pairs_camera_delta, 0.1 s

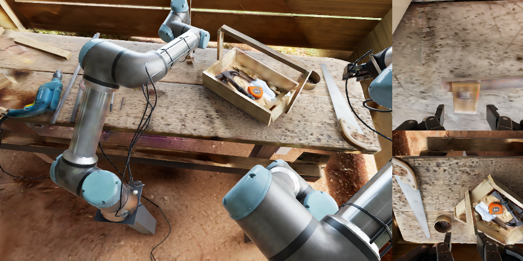R 507 -174 726, 3 0 100, -100 -8 3, 40. L -45 -453 1272, 9 32 94, -99 -5 11, 62. Camera 963, 2 -50 -86

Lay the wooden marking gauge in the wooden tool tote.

R: position x=+0 y=+0 z=+0 rotation rx=-0.1 ry=+0.0 rz=+0.1 grip=+1 | L: position x=+2 y=+10 z=+17 rotation rx=-0.1 ry=+0.0 rz=+0.0 grip=-8
